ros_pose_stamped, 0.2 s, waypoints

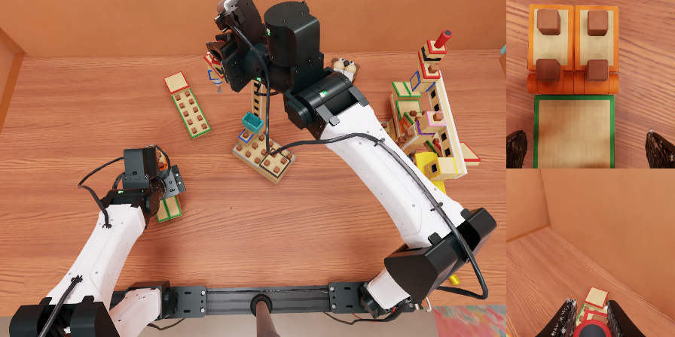R 449 88 379, 64 71 -29, 74 -67 0, 17. L 295 269 65, 46 10 -88, 30 -95 4, 79. Camera 60 34 796, 34 -1 -94, -3 -100 0
right_pose: {position: {x: 0.4493, y: 0.0884, z: 0.3790}, orientation: {x: -0.733, y: -0.326, z: -0.546, w: 0.241}}
right_gripper: {position: 0.0171}
left_pose: {position: {x: 0.2945, y: 0.2694, z: 0.0647}, orientation: {x: -0.958, y: -0.151, z: -0.242, w: 0.016}}
left_gripper: {position: 0.0794}

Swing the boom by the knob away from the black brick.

right_pose: {position: {x: 0.4751, y: 0.1026, z: 0.3793}, orientation: {x: -0.734, y: -0.323, z: -0.547, w: 0.239}}
right_gripper: {position: 0.0137}
left_pose: {position: {x: 0.2989, y: 0.2770, z: 0.0727}, orientation: {x: -0.955, y: -0.152, z: -0.255, w: 0.031}}
left_gripper: {position: 0.0805}
